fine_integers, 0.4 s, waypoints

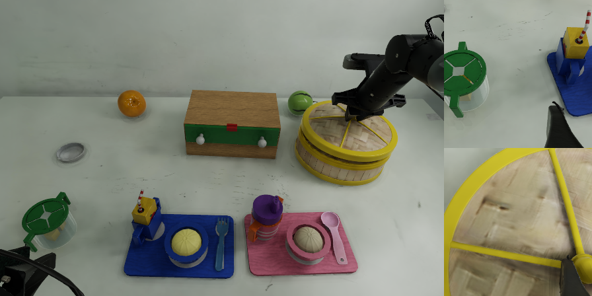R 556 -294 129, 46 -1 -89, -4 -100 -1, 19. L 186 249 172, 80 -20 -57, -25 -97 0, 32. Camera 12 19 520, 74 -1 -67, -1 -100 1
55628,-29445,12924,30519,-676,7410,1884,18561,24880,17248,26660,-3388,13935,3194

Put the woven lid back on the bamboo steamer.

55618,-29380,11788,30431,-574,7388,699,18568,24886,17254,26660,-3403,13941,3238
